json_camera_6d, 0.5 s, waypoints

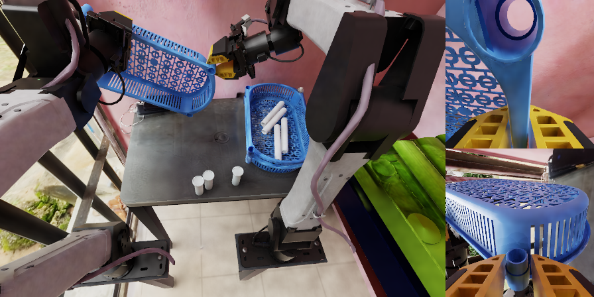R -21 -201 484, -91 19 36, 41 48 77, 22. L -203 -250 421, 14 -77 63, 41 -53 -74, 11. Camera 494, 5 -60 -80
{"right": {"position": [-0.021, -0.201, 0.484], "rotation": [0.027, -0.856, 0.516, 0.411, 0.481, 0.775], "gripper": 0.022}, "left": {"position": [-0.203, -0.250, 0.421], "rotation": [-0.901, -0.363, -0.236, 0.409, -0.530, -0.743], "gripper": 0.011}}

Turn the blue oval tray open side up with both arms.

{"right": {"position": [-0.054, -0.177, 0.514], "rotation": [0.065, -0.599, 0.798, 0.561, 0.683, 0.467], "gripper": 0.000}, "left": {"position": [-0.246, -0.219, 0.497], "rotation": [-0.951, -0.309, 0.027, 0.247, -0.807, -0.537], "gripper": 0.000}}
